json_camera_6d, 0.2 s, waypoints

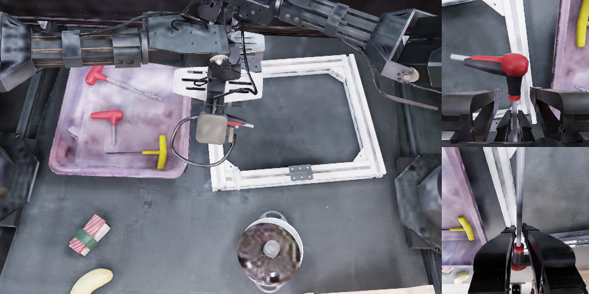R 0 -124 774, -1 57 82, 100 4 -2, 5. L -3 -88 753, 0 28 96, -100 -7 2, 34. Camera 778, 0 -40 -92
{"right": {"position": [0.000, -0.124, 0.774], "rotation": [0.046, -0.823, 0.566, 0.999, 0.043, -0.020], "gripper": 0.005}, "left": {"position": [-0.003, -0.088, 0.753], "rotation": [-0.071, 0.957, -0.282, -0.997, -0.068, 0.022], "gripper": 0.034}}

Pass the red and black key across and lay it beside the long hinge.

{"right": {"position": [0.000, -0.125, 0.774], "rotation": [0.046, -0.823, 0.565, 0.999, 0.042, -0.021], "gripper": 0.000}, "left": {"position": [-0.011, -0.090, 0.723], "rotation": [-0.072, 0.957, -0.282, -0.997, -0.068, 0.024], "gripper": 0.035}}
